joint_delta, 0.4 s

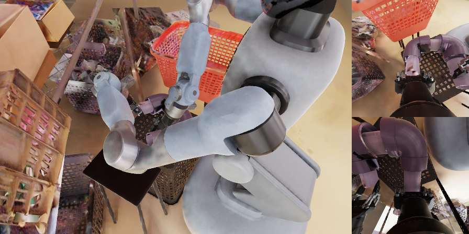R joints -157 -75 78 108 -76 14 -40, 351 69 428, 31 32 -89, -85 52 -11, 69. L joints 9 -74 33 -60 14 6 71, 512 -38 424, -9 -42 -90, -90 42 -10, 62. Camera -7 522 1334, 30 -53 -79, -87 -49 0

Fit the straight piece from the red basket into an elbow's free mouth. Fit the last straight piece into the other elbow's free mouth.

R519494489511539519501459 L500501517537430451470459
